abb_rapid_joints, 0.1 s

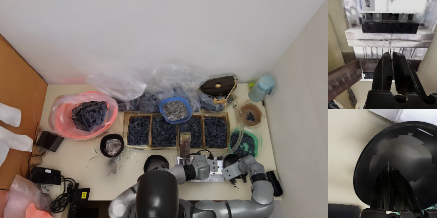R joints -42 -91 63 11 -7 -24 49, 189 -337 23, -1 -1 -100, 93 37 -2, 1. L joints -107 -35 -93 68 -55 73 -40, 190 -140 30, 0 0 -100, -100 -2 0, 5. Camera 26 -4 1120, 39 1 -92, 3 -100 0
T_ROB_R: MoveAbsJ [-41.7,-91.3,63.1,11.2,-6.7,-24.4,49.2], vmax, fine, tool0;
T_ROB_R: g_MoveTo 1.1;
T_ROB_L: MoveAbsJ [-107.0,-34.7,-92.8,68.0,-55.4,72.7,-40.3], vmax, fine, tool0;
T_ROB_L: g_MoveTo 4.9;

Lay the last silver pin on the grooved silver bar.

T_ROB_R: MoveAbsJ [-43.1,-94.8,61.8,8.0,-3.8,-24.7,51.3], vmax, fine, tool0;
T_ROB_R: g_MoveTo 0.0;
T_ROB_L: MoveAbsJ [-109.6,-32.9,-90.7,65.6,-56.8,75.1,-40.2], vmax, fine, tool0;
T_ROB_L: g_MoveTo 4.0;
